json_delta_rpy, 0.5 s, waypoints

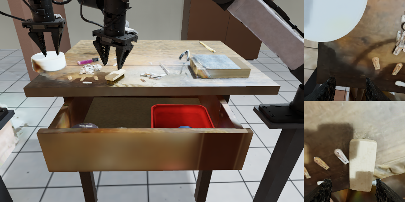R 204 74 57, 5 12 -99, -45 -88 -13, 50. L 241 259 82, 0 0 -100, 10 -99 0, 35. Camera -409 1 279, 87 -7 -50, -6 -100 2

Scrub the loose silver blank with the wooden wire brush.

{"right": {"position": {"x": 1.2, "y": -6.1, "z": -21.4}, "rotation": {"roll": -2.6, "pitch": 0.9, "yaw": 0.0}, "grip": 0.52}, "left": {"rotation": {"roll": 0.1, "pitch": 0.0, "yaw": 0.0}, "grip": 0.36}}
